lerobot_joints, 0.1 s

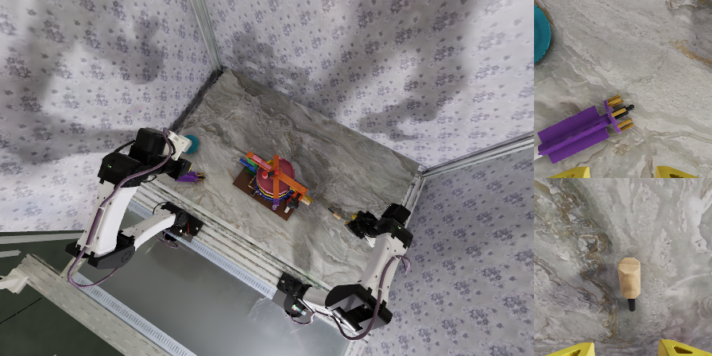R joints -13 106 84 -66 -17 94, 354 -332 98, 10 27 -96, -96 29 -2, 26. L joints 5 62 79 -84 2 5, 206 321 251, 38 1 -92, 3 -100 0, 26. Camera 168 -44 942, 20 11 -97, 50 -87 0
{"right_j1.pos": -12.8, "right_j2.pos": 105.8, "right_j3.pos": 84.3, "right_j4.pos": -66.1, "right_j5.pos": -16.8, "right_j6.pos": 93.8, "right_grip.pos": 28, "left_j1.pos": 4.5, "left_j2.pos": 62.2, "left_j3.pos": 78.5, "left_j4.pos": -83.7, "left_j5.pos": 1.9, "left_j6.pos": 4.6, "left_grip.pos": 28}

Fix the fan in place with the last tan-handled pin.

{"right_j1.pos": -12.4, "right_j2.pos": 104.8, "right_j3.pos": 84.3, "right_j4.pos": -67.4, "right_j5.pos": -15.7, "right_j6.pos": 96.3, "right_grip.pos": 28, "left_j1.pos": 4.5, "left_j2.pos": 62.2, "left_j3.pos": 78.5, "left_j4.pos": -83.7, "left_j5.pos": 1.9, "left_j6.pos": 4.6, "left_grip.pos": 27}
